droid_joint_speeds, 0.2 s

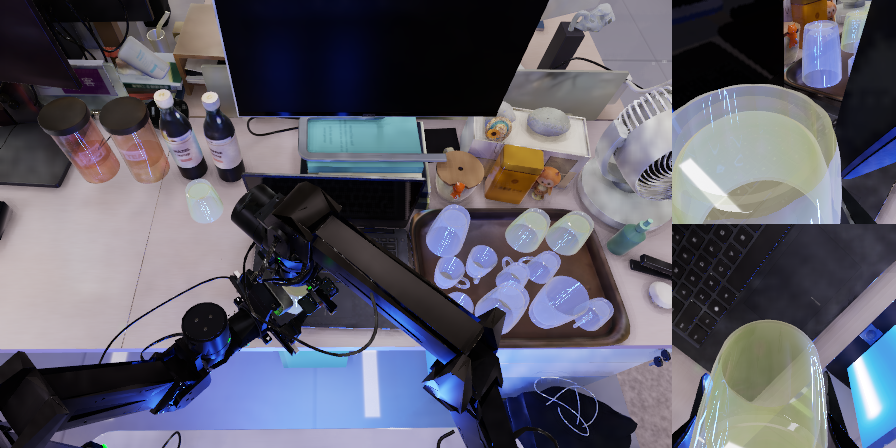R joints 49 122 125 -86 5 99, 288 13 163, 13 1 -99, -76 -64 -11, 59. L joints -42 89 24 56 6 10, 292 15 126, 65 -74 -19, -76 -64 -11, 68. Camera -4 -29 847, 51 -3 -86, -1 -100 2

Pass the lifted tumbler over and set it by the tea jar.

[0.01, 0.01, 0.01, -0.02, 0.01, 0.00, 0.79, 0.00, 0.03, -0.01, 0.05, -0.02, -0.03, 0.70]
